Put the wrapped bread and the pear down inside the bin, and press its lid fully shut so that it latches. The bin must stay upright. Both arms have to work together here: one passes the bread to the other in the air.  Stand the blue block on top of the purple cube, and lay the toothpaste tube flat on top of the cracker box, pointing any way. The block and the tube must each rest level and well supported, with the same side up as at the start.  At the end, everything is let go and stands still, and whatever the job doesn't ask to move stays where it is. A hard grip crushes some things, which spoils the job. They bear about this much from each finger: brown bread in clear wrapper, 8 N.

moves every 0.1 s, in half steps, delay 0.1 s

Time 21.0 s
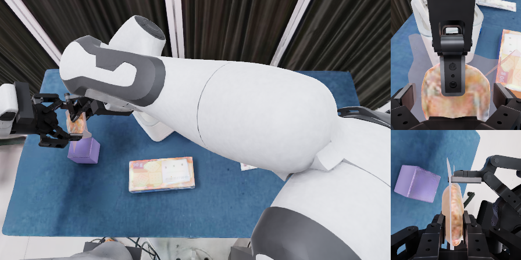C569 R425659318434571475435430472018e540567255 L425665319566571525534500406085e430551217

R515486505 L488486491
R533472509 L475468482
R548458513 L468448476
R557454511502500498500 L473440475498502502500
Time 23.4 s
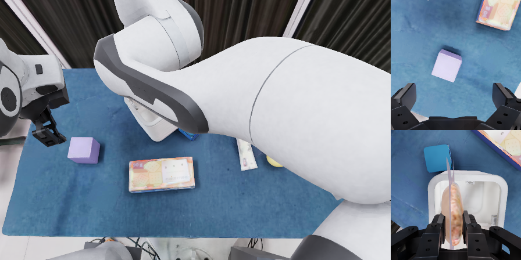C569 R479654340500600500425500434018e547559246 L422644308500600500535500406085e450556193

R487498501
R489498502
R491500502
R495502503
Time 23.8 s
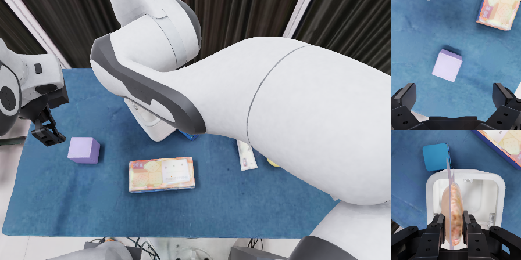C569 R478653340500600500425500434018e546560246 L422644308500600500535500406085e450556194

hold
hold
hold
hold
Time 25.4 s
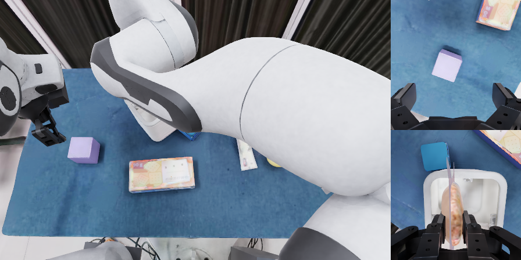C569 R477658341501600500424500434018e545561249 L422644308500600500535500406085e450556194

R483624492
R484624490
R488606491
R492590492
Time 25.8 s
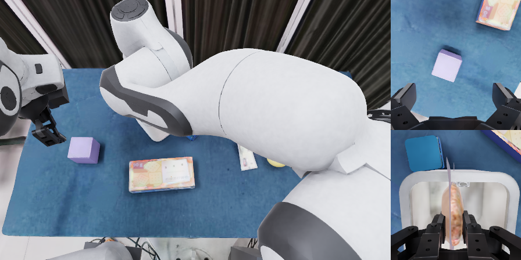C569 R474675339502600499424500435018e542565254 L422644308500600500535499406085e449556194

R497570495
R500556498
R502544498
R504538499
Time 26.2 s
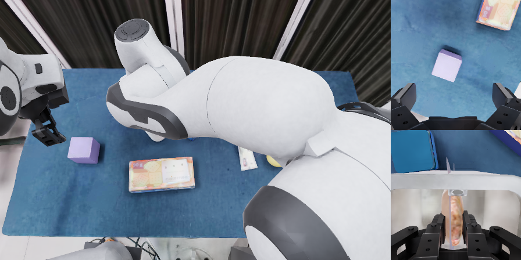C569 R473687338502600498424500435018e540569258 L422644308500600500535500406085e449556194

R504526499
R502518500
R502510500503502503511
R502506500503502503511
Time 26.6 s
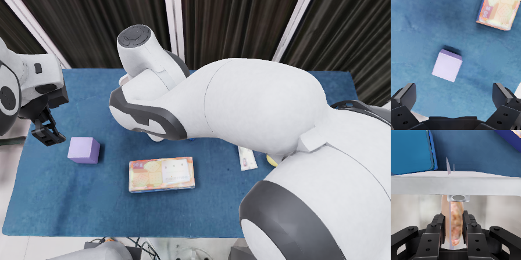C569 R473690338502600498424500435019e539570259 L422644308500600500535500406085e449556194

R502506500503502503510
R502506498
R505506497
R505504495
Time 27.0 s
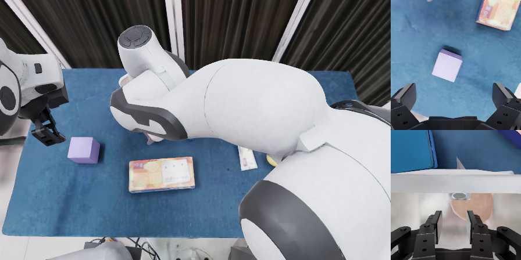C569 R473690339501600499424500435029e539570259 L422644308500600500535500406085e449556194

R503500497
R503496497
R500494498
R500494498
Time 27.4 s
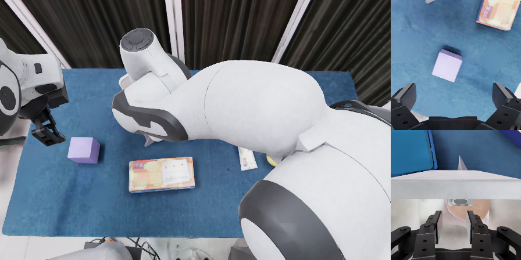C569 R473691338500600500424500435029e539570259 L422644308500600500535500406085e449556194

R500484498
R502474498
R503448497
R506424493
R508398490
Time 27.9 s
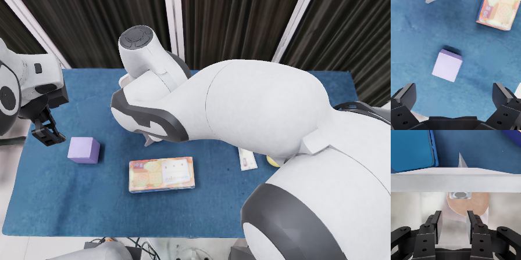C569 R473686339500600501424501435029e540568256 L422644308500600500535500406085e449556194

R509380488
R519388482496500501532
R528406478493500503532
R552442471493498505530
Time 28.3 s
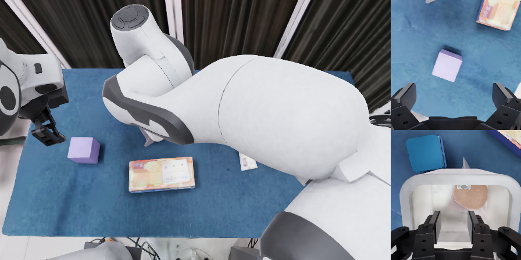C569 R476670339502600503423504436043e543562250 L422644308500600500535500406085e449556194

R578472462491496504518
R615500452491496504507
R644512442491496504500
R664516437495496505500
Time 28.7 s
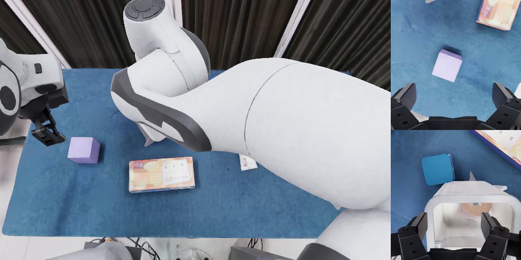C569 R486667335503600502423503437061e548558243 L422644308500600500535500406085e449556194

R676514429497496505500
R679510426499496506500
R677508423499494506500
R675508423499494506500
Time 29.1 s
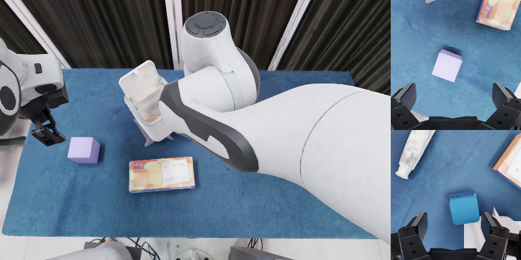C569 R513670328503600500422503437061e556553232 L422644308500600500535500406085e449556194

R672508426498494508500
R670510428500496508500
R669510432500496508500
R660510436501496506500
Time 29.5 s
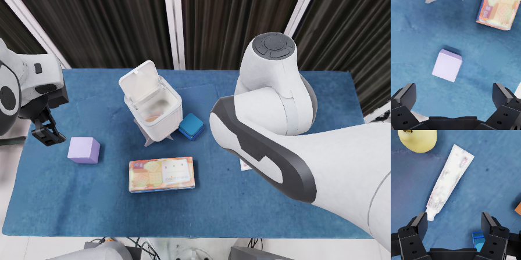C569 R540672318503600499422502437061e562550219 L422644308500600500535500406085e449556194

R653508440501494506500
R630506451503494505500
R612504460503494503500
R580500473502494500500
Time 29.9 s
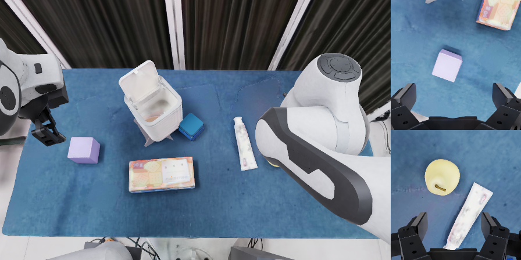C569 R563674310500600499422499438061e566550210 L422644308500600500535500406085e449556194

R557498482502492498500
R533494491502492498500
R519494498502492498500
R512494501500492498500
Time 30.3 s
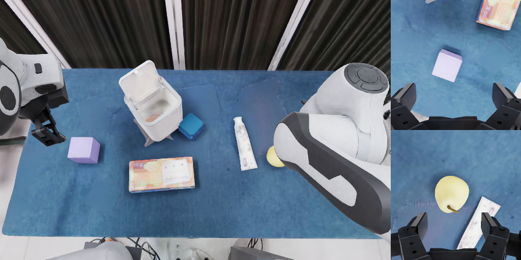C569 R571675306499600499421499438061e567550206 L422644308500600500535500406085e449556194

R512494501500492498500
R512494501500492498500
R512494501500492498500
R510494500500494498500
R508494502
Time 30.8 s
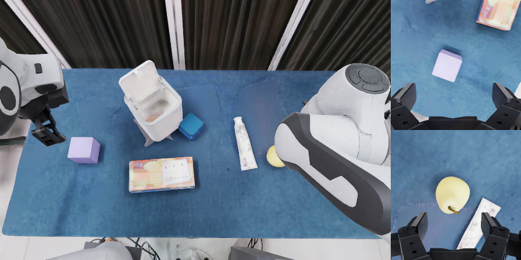C569 R571675306499600500423499437061e567550206 L422644308500600500535500406085e449556194

R504494501
hold
hold
hold
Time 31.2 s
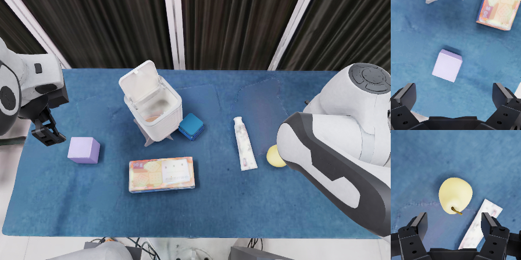C569 R572674307500600500424500436061e567550205 L422644309500600500535500406085e449556194

hold
hold
hold
hold
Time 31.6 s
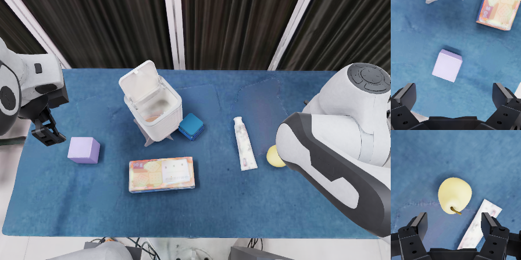C569 R572674306500600500424500435061e567550206 L422644309500600500535500406085e449556194

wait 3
R499508506
R498518508
R497546514
R495574521
R495604521
R494626517
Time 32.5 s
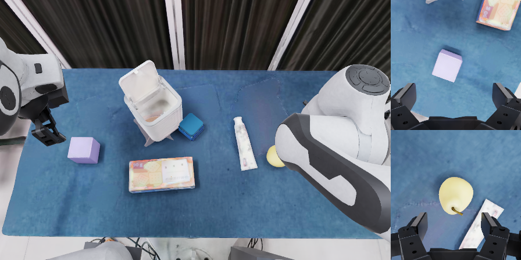C569 R572677307500600501424501435061e567550209 L422644309500600500535500406085e449556194

R495622513
R494610509
R492586508
R492566508
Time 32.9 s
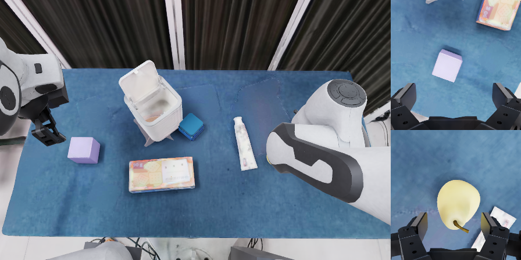C569 R573691308501600499424501435061e567550222 L422644309500600500535500406085e449556194

R492544508
R492528510
R490520510
R490516510
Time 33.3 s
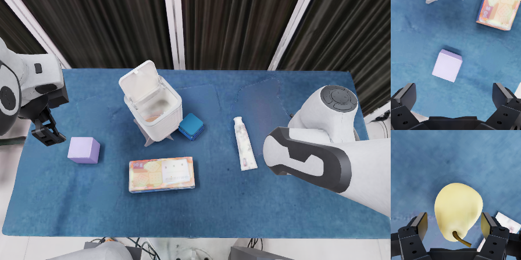C569 R573696308502600499424500435061e566551228 L422644309500600500535500406085e449556194

R490516510
R492516510
R492516508502500502460
R493514505502500502460
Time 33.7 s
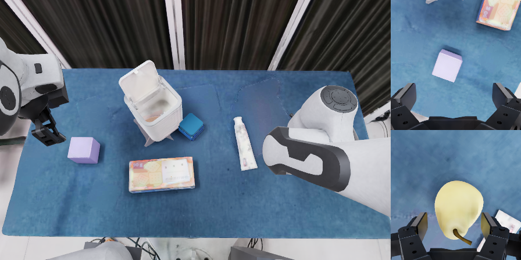C569 R572697309501600500424501436060e566551228 L422644309500600500535500406085e449556194

R495510503500500502460
R500504502500500500460
R500504500498500500463
R500504498498500500463
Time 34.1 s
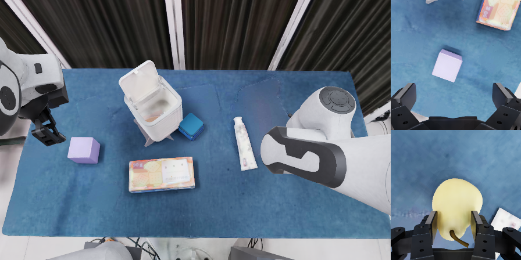C569 R572698309500600500424500436038e566552230 L422644309500600500535500406085e449556194

R500504498498500500463
R502504498
R502504498
R502504498
R502504498
R502494498
R502484498
R496458499
R491430502
R469402509
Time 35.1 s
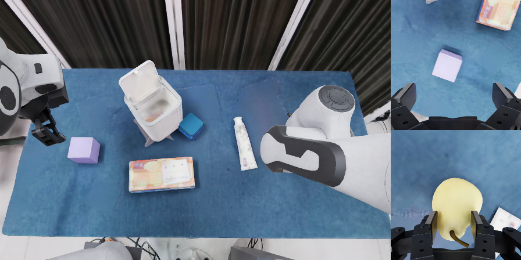C569 R571697310500600499424499435038e566552229 L422644309500600500535500406085e449556194

R450378513
R416364520
R390360522506504499490
R371358526504504499490
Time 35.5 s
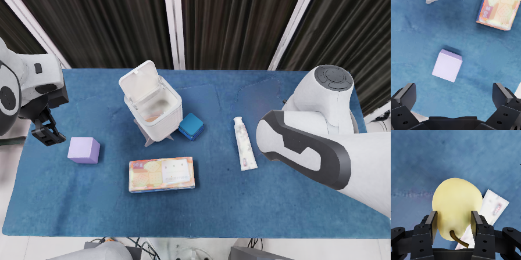C569 R563685314500600498425498434038e565550223 L422644309500600500535500406085e449556194

R364362529504506499490
R363366533502506498490
R367370536502506498490
R364380539502508498490
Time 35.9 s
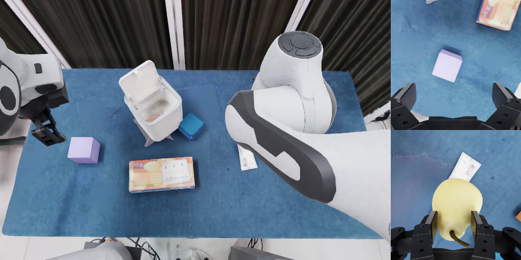C569 R541668320499600499426499433038e563550217 L422644309500600500535500406085e449556194

R361392542500508498490
R354416549500508498490
R346436553498508498490
R341462560498508498490
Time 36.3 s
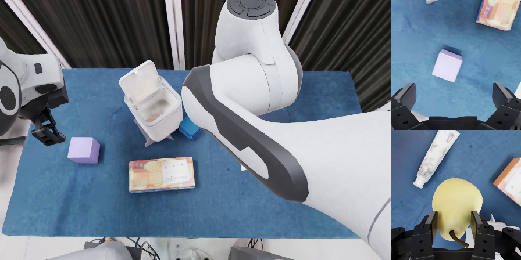C569 R518654325499600501426500433038e559550220 L422644309500600500535500406085e449556194

R340476564497508497490
R348484566499508496490
R359486569499508494490
R387482565502508490490
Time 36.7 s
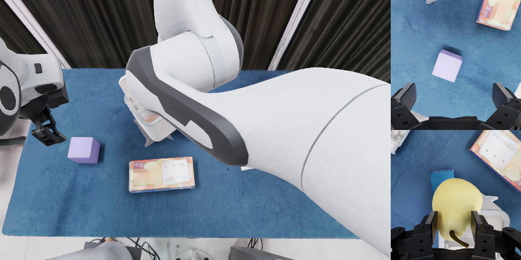C569 R491652332496600499426496433038e553554234 L422644309500600500535500406085e449556194

R411476558502506490490
R444472547504506491490
R471468539506508491490
R498464528508508490490
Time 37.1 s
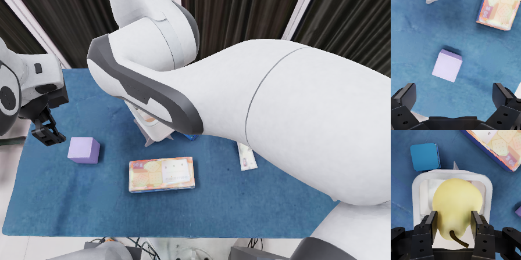C569 R474654338496600496426495433038e546560246 L422644309500600500535500406085e449556194

R514462520508508490490
R522460513508506490490
R524462512508506490490
R524462510508506490490
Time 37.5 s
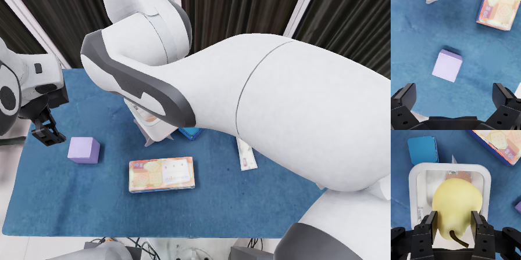C569 R471654339496600496426495433038e545562249 L422644309500600500535500406085e449556194

R524464510508506492490
R519466506506506493490
R516474502505504495490
R515482497
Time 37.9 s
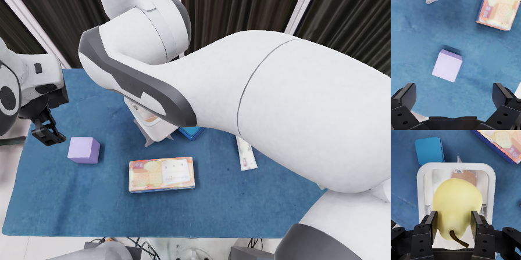C569 R473652341499600499424499435038e545561249 L422644309500600500535500406085e449556194

R511492496
R507500495
R505506495
R505510495
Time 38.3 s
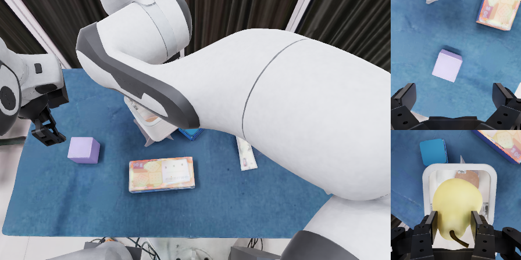C569 R474649341500600500424500435038e545561248 L422644309500600500535500406085e449556194

R503508495
R500504498
hold
R498496502
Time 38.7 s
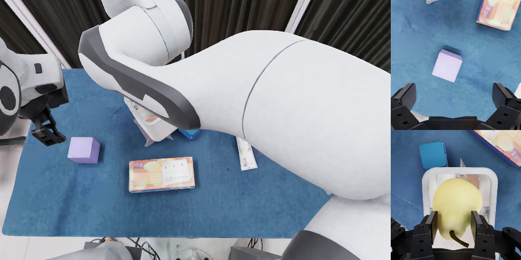C569 R475650340501600499424500435038e545561248 L422644309500600500535500406085e449556194

R497496503
hold
hold
hold
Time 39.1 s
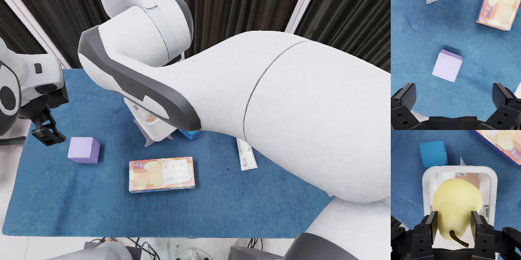C569 R474650341501600500424501435038e546560247 L422644309500600500535500406085e449556194

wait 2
R500510502
R498518502
R497542503
R495562505
R494588507
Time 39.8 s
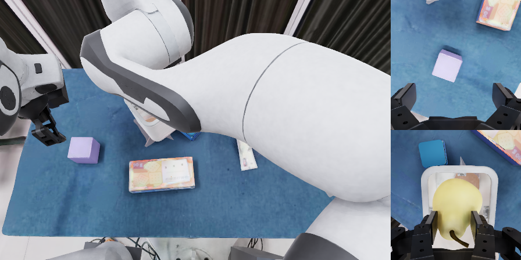C569 R474652340500600501424501435038e546560247 L422644309501600500535500406085e449556194

R492608510
R490620510
R488624508
R489614502
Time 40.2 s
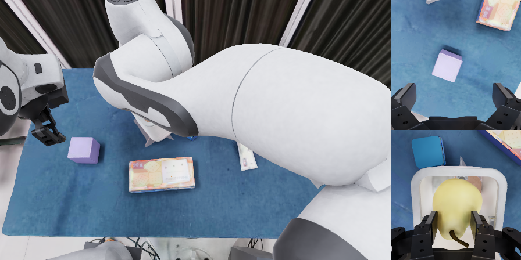C569 R474665340500600501424500435037e544562251 L422644309501600500535500406085e449556194

R490604498
R492584498
R492570500
R493552505
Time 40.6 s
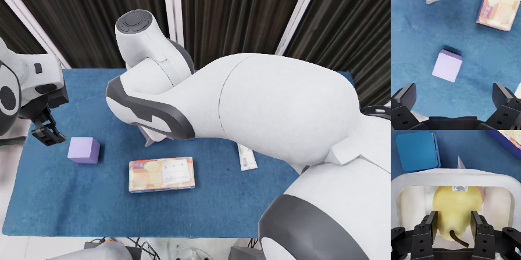C569 R474680338499600500424499435037e543566255 L422644309501600500535500406085e449556194

R492542506
R494530509500504498514
R493520511500504498507
R493514511500502498507
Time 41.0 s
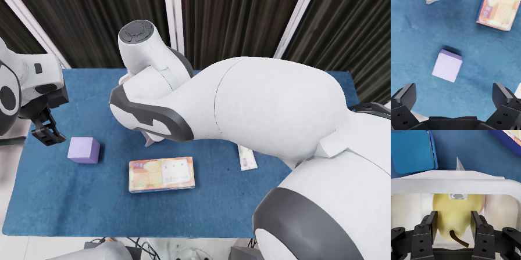C569 R473685338499600500424499435040e542567257 L422644309501600500535500406085e449556194

R493512511
R493512511
R493512511
R493512511
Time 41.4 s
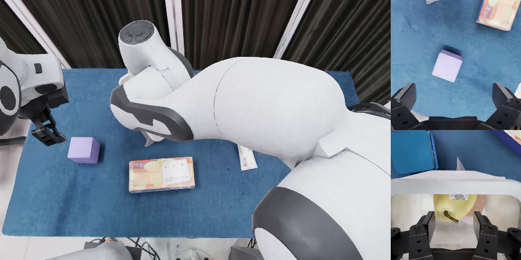C569 R474685338500600500424499435045e541568257 L422644309501600500535500406085e449556194

R492510510
R492506508
R494502507
R497500505
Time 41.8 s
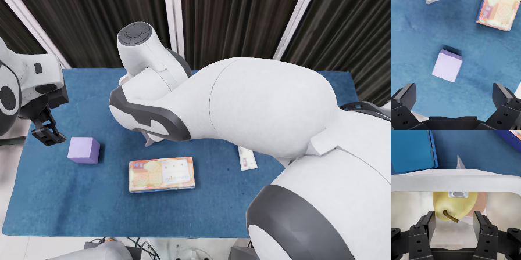C569 R473687339500600500424500435045e540568258 L422644309501600500535500406085e449556194

hold
R502486498
R505474497
R505444495
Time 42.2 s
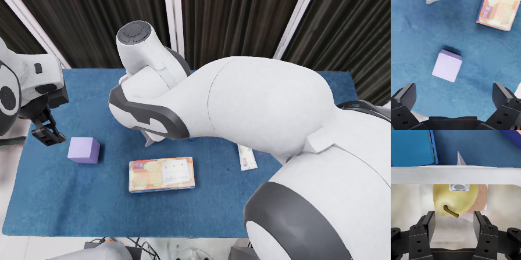C569 R472686340500600500424500435045e540569258 L422644309501600500535500406085e449556194

R506416491
R509374488
R508342481
R502332480498500502460
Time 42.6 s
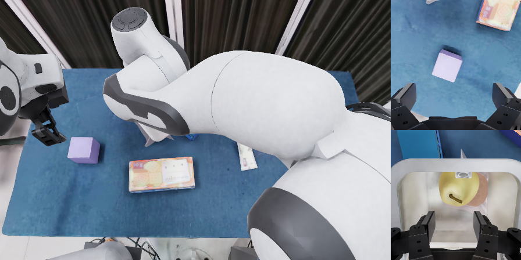C569 R473674342502600502423502436045e541566255 L422644309501600500535500406085e449556194

R496336481495500503460
R481368494495498505460
R467400509493498505473
R445438533490498506487
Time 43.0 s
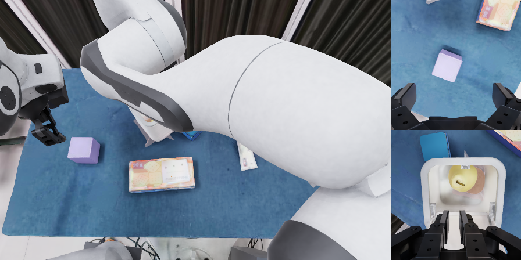C569 R472653344503600504423505437008e543563250 L422644309501600500535500406085e449556194

R428464554490498506500
R416492571490498506500
R410510582491498504500
R424528571493498503499
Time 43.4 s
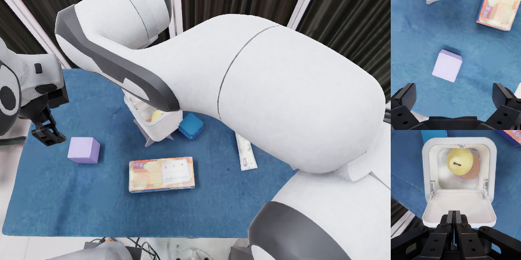C569 R464646351501600503423503436001e539568256 L422644309501600500535500406085e449556194

R439538560494498501499
R466544533
R485542511
R513528480
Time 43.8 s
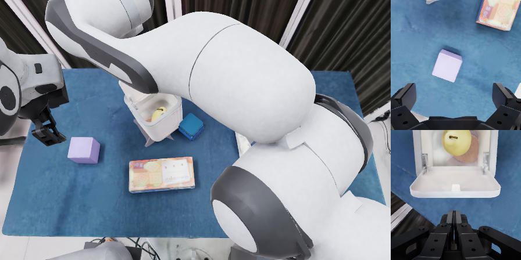C569 R456653359501600500423501436001e532579265 L422644309501600500535500406085e449556194

R532514460
R552506432
R574504408
R588512393
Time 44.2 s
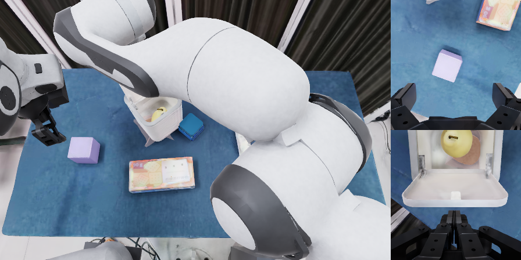C569 R458658357502600500423501436001e533578265 L422644309501600500535500406085e449556194

R591522385
R582534391
R570546399495500505499
R555548412494500507499
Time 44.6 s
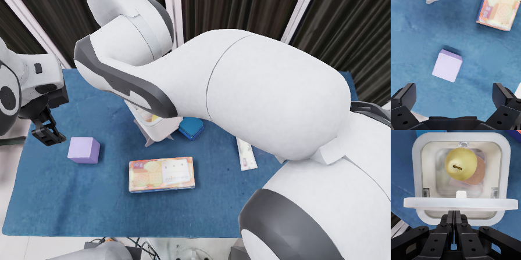C569 R468662348503600502424504436001e539568257 L422644309501600500535500406085e449556194

R546546424494500507499
R534542438494500507499
R526540447494500507499
R520534455494500507499
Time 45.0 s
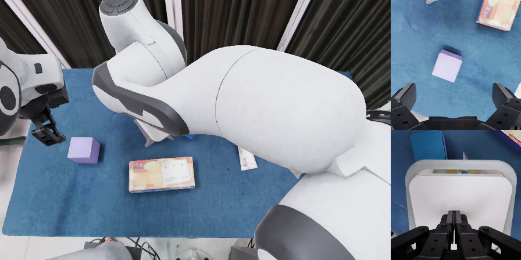C569 R473671341503600502424504435001e542565253 L422644309501600500535500406085e449556194

R517532461494500507499
R514522464494500507499
R514514464495500505499
R514514464493500505499
